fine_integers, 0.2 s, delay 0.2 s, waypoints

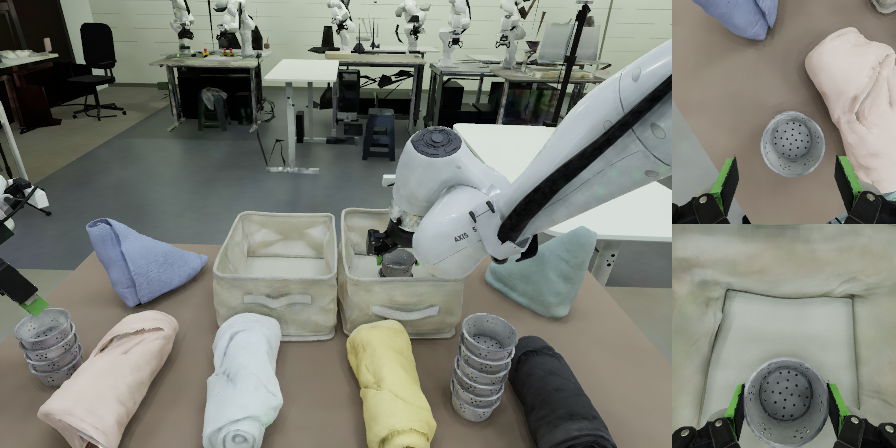R 630 -136 82, 49 4 -87, 8 -100 0, 75. L 378 450 156, 30 -17 -94, -51 -86 0, 86. Camera -103 -22 562, 88 2 -48, 3 -100 2
62994,-13611,8248,-30175,-1284,-7994,7477,37843,45010,15647,29005,-7882,5168,8650

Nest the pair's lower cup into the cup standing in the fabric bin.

62936,-13522,6663,-30034,-1401,-8027,3410,37802,45048,15578,29019,-7885,5158,8652
